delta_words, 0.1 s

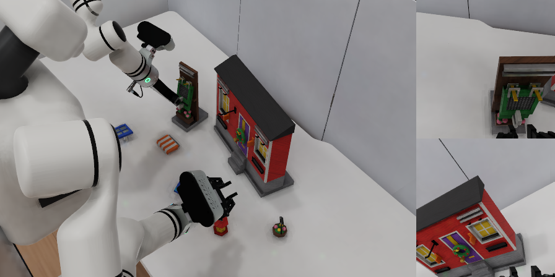R 43 828 618, 56 46 69, 48 50 -72, 22. L -92 875 951, 35 86 37, 72 0 -70, 20. Camera 989, 0 73 68, 100 0 0

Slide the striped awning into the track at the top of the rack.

R right 0 close 1 L left 10 up 2 near 16 tipnear 2 cw 1 tipleft 2 open 40
